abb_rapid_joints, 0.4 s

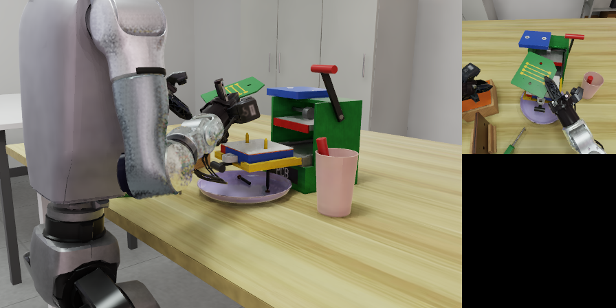R joints -3 -15 41 -17 88 -17 9, 294 8 201, 84 46 29, -34 2 94, 3. L joints -23 83 -26 -8 -68 33 -18, 323 217 137, 64 -39 -66, 54 84 3, 23. Camera -265 -676 291, 61 76 -22, 78 -62 0
T_ROB_R: MoveAbsJ [-3.3,-14.8,41.0,-16.7,88.4,-16.6,9.4], vmax, fine, tool0;
T_ROB_R: g_MoveTo 2.7;
T_ROB_L: MoveAbsJ [-23.2,83.0,-26.0,-8.1,-67.8,32.8,-18.5], vmax, fine, tool0;
T_ROB_L: g_MoveTo 22.8;

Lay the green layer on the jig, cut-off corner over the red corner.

T_ROB_R: g_MoveTo 0.0;
T_ROB_L: MoveAbsJ [-25.8,77.2,-30.2,-1.8,-59.7,32.2,-16.8], vmax, fine, tool0;
T_ROB_L: g_MoveTo 23.8;
